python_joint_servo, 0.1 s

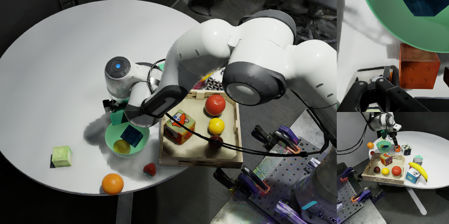R joints 21 47 -8 -98 -17 155 63, 687 151 62, 22 -16 -96, 53 85 -2, 77. Camera 85 590 1110, 37 -42 -83, -75 -66 0
arm.servo_j([0.367, 0.827, -0.132, -1.715, -0.291, 2.704, 1.108])
arm.gripper.move(0.077)

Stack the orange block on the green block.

arm.servo_j([0.350, 0.879, -0.123, -1.669, -0.282, 2.730, 1.104])
